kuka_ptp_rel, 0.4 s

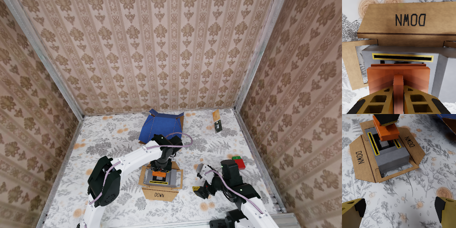R joints 10 40 21 -30 -36 -34, 186 -177 122, 42 67 -61, 85 -53 0, 80. L joints -52 123 104 -76 -7 -42, 261 8 95, 5 14 -99, -17 -98 -14, 9. Camera -89 -35 896, 67 -4 -74, -7 -100 -1

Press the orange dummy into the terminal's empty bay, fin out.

R: GRIP(80.5)
L: PTP_REL {A1 0.00, A2 0.11, A3 0.14, A4 0.00, A5 0.02, A6 -0.01}
L: GRIP(0.0)
